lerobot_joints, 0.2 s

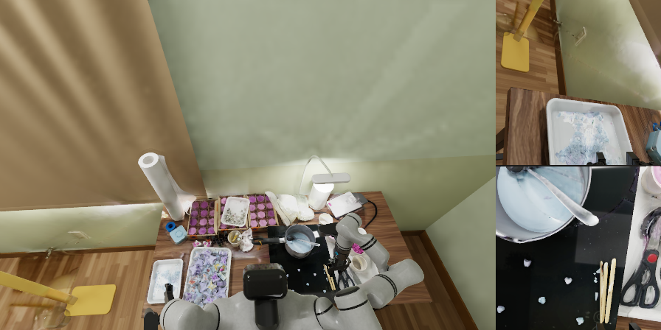R joints 23 74 -100 -106 -106 -115 210, 182 -324 167, -24 -2 -97, 12 -99 0, 32. L joints 72 -129 104 125 167 27 -241, 162 418 110, 58 43 -69, 80 -13 59, 29. Camera -88 34 1276, 63 0 -78, -4 -100 -3
{"right_j1.pos": 23.0, "right_j2.pos": 74.4, "right_j3.pos": -99.6, "right_j4.pos": -105.9, "right_j5.pos": -105.6, "right_j6.pos": -115.5, "right_j7.pos": 210.1, "right_grip.pos": 49, "left_j1.pos": 72.4, "left_j2.pos": -129.0, "left_j3.pos": 103.8, "left_j4.pos": 124.6, "left_j5.pos": 166.7, "left_j6.pos": 27.0, "left_j7.pos": -240.9, "left_grip.pos": 44}

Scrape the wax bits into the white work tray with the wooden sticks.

{"right_j1.pos": 23.6, "right_j2.pos": 73.7, "right_j3.pos": -107.1, "right_j4.pos": -102.9, "right_j5.pos": -104.3, "right_j6.pos": -111.2, "right_j7.pos": 210.5, "right_grip.pos": 48, "left_j1.pos": 73.3, "left_j2.pos": -126.7, "left_j3.pos": 103.5, "left_j4.pos": 119.0, "left_j5.pos": 163.0, "left_j6.pos": 21.6, "left_j7.pos": -241.8, "left_grip.pos": 43}
